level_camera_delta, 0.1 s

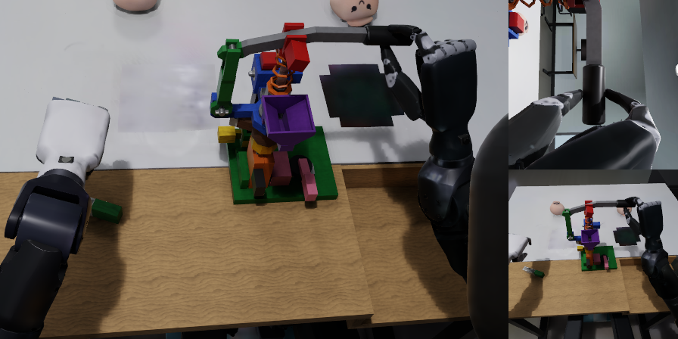R 233 503 533, -61 -3 79, 2 -100 -2, 23, tips -3 96 168, -4 138 184, -16 93 120, -33 96 122, -55 97 120. L -134 688 473, -9 93 36, 18 -34 92, 36, tips 0 108 159, -1 167 168, 8 104 106, 27 105 107, 46 109 110. Camera 849, 11 83 54, 99 -13 0

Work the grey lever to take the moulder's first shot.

R500508501499500505477 L500500500500500500506t500501500i500500500
